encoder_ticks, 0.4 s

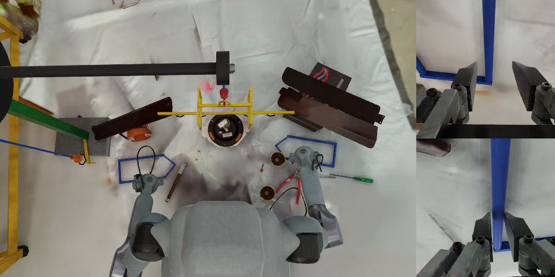R joints -67 63 19 72 -82 -23 -67, 287 -501 14, -2 -47 -88, 98 -16 7, 15. L joints 92 -64 -31 -95 86 23 64, 180 490 54, 6 48 -87, -98 -13 -13, 37. Camera 127 -7 1591, 19 7 -98, 1 -100 -6
1284,2765,2259,2870,1117,1792,1281,15,3098,1320,1700,966,3032,2315,2773,37

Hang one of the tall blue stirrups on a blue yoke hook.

1287,2758,2261,2879,1119,1796,1271,0,3098,1320,1700,966,3032,2315,2773,36
